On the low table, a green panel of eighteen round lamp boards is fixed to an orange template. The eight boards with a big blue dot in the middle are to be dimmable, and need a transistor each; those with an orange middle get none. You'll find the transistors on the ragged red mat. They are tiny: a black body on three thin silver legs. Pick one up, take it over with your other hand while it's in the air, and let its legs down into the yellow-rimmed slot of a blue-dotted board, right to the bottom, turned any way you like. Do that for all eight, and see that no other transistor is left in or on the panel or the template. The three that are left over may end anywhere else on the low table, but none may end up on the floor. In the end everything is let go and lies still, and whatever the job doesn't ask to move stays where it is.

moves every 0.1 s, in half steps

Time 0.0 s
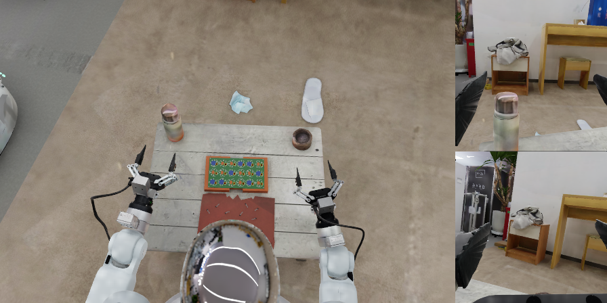C562 R565760380479466592597484516094e573782221 L451751388525483595597496474094e407775229

R488504499499494486500 L508508494494506506500
R478506497497486472500 L515514487491510513500
R476508497496482464500e582476504 L521516479487516521500
R478506497496482462500e585474508 L529524472483520525500
R474510497496482462500 L528524470483520527500
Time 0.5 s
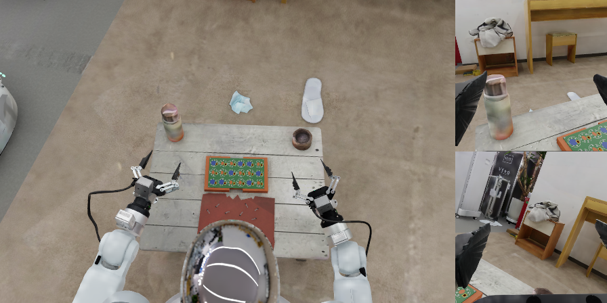C562 R559763379460476589587461529094e586778222 L456758383538499592592507462094e397768229

R474510497496484464500 L530526470483520525500
R476508497496484464500 L531526472483522525500
R476508497496482464500 L529528472483522527500
R478508499496482464500 L527528475483520527500
R478508499496482464500 L529530474483520525500
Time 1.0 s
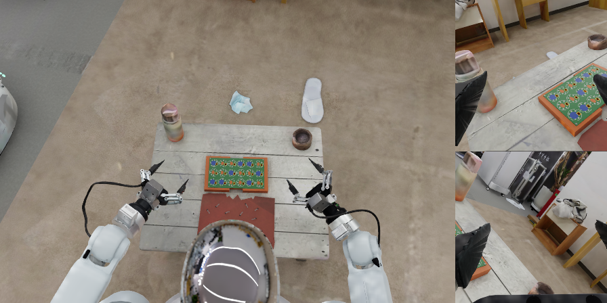C562 R553766378444494582568440542094e599774226 L462766377551523583581519445094e385757233

R478508497498482464500 L531528474483522525500
R478510497498482462500 L529530474483522525500
R476512499496482464500 L529530474483522525500
R476508499498482464500 L531532474483522525500e450438569
R476510499498482464500 L531532474485520525500e450430579
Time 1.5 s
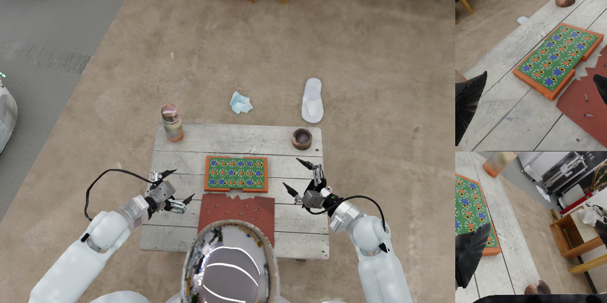C562 R547771377433520571534423554094e613766235 L470776369557550565562525426094e372744248

R478510497496482464500 L529536472485520527500
R478510499496482464500 L528536470483522525500
R478510499498482464500 L529534474483522525500e486472581
R478512499498482464500 L523536479485520525500e485450593
R478512499498482464500 L523536479485520525500
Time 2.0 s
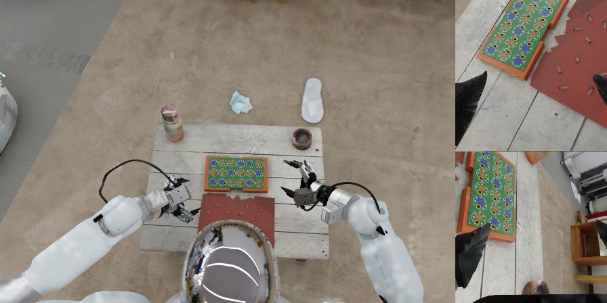C562 R542776376433545559500420560094e622759248 L477786362554571546541525412094e367732270

R478510501498480464500 L519542477483518527500
R478508501498480464500 L517550475482520529500e505370632
R480508503498482464500 L510560471480522535500e522356647
R478508501498482466500 L504570470478526541500e545336664
R476508503498482466500 L493574472476528547500e567320673
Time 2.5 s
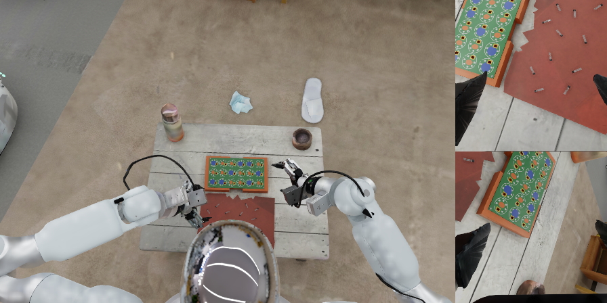C562 R538782375443568546465429561094e625755266 L487793356551581529525519405094e370714294

R476510503498482466500 L477574479477528553500e589312671
R476508503498482466500 L460566492479528555500e611314658
R480510505498482466500 L454552504483524553500e621338630
R480508505498482466500e490470585 L469530514488518541500
R482508503498480466500e494458584 L494522502486518533500
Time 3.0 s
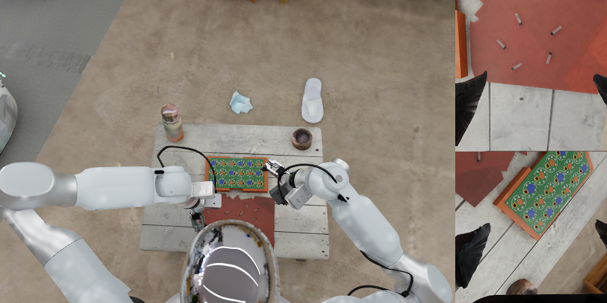C562 R534786374461585536435447555094e621752286 L485805351522597505498505400094e394683324

R492506504498480464500 L498516504490520529500e615430562
R492506506498482464500 L496514506493522524500
R488506507498482466500e482446583 L496514504499528518500
R486506503496482466500e497404588 L500512506505532512500e577454518
R500506506498482462500 L498512502505524510500e575452512
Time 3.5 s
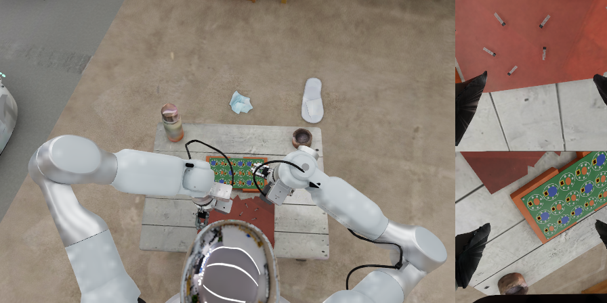C562 R532790374484595528415473544094e617739305 L486808351506600499474500404094e417671335

R502504508498482462500 L492512504503516510500
R500504508498482464500e472380582 L494514504502506508500
R505500510498482464500 L496514504502500506500e550480507
R507494512501490478500 L500508500e540480504
R503494510502496492500e489466517 L494500506
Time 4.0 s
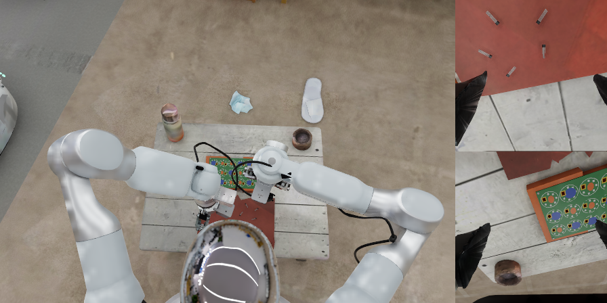C562 R532791374504597525406496533094e612718321 L485811351501600500469500405094e428666336

R502498504e498482506 L496500506
L498500504
hold
hold
hold
hold
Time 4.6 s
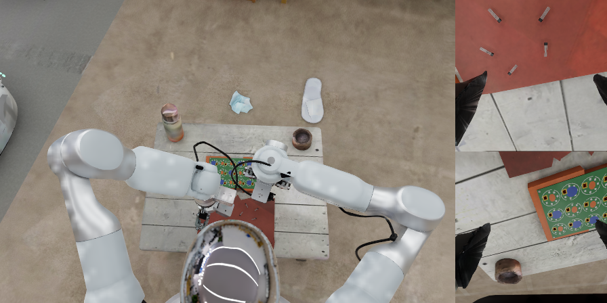C562 R532791375505597525406496533094e612716321 L485811351501600500469500405094e428666336

L500506498500498500460
L500510496500498500460
L502510494498500500460e526490503
L502510492500500500460e532488502
L498512498502500502460
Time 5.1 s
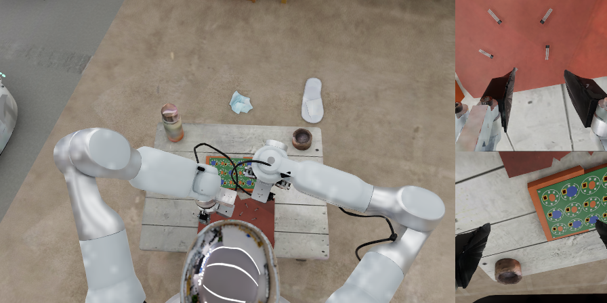C562 R532791375505597525406496533094e611716321 L485813351501600501470501405038e432665337

L500510492498500502465
L501512490498500500479
L502512494500498500491
L502510492e516498503
L502512492e518498503
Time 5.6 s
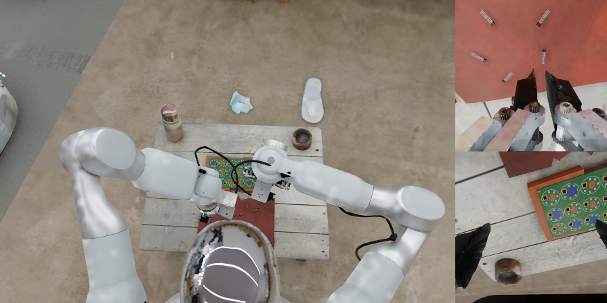C562 R532791375505597525406496533094e611716321 L485816350500600501471501404010e434667338

L500512494
L500510494
L502512494
L502514494
L502512494
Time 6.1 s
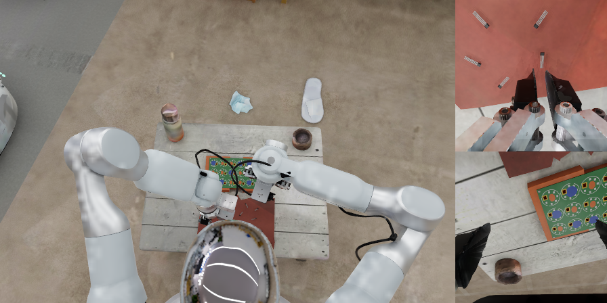C562 R532791375505597525406496533094e611716321 L485818349500600501471501404010e435668339

L502512496498498500500
L502514496
L502510496
L500510496
L500514498
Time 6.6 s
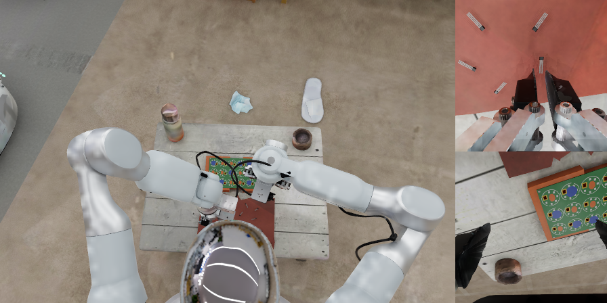C562 R532791375505597525406496533094e611716321 L485821349500600500472500404010e436670340

L500512498
L502508498
L502506498
L502506498
L502506498
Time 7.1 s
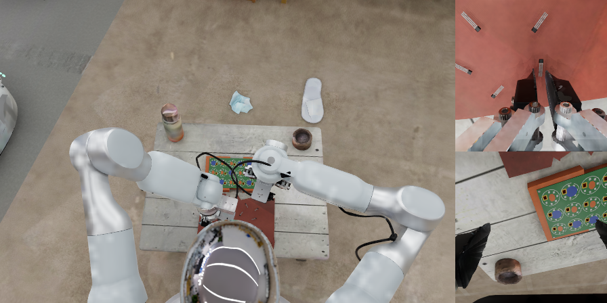C562 R532791375505597525406496533094e612716321 L485823349500600500472500404010e436672341

L502506498
L500500500
hold
L500498500
hold
R494500496506492506500 L502502498
R490502493513482513500 L502506496
R491504482517474515500e551480451 L502506496500500500492
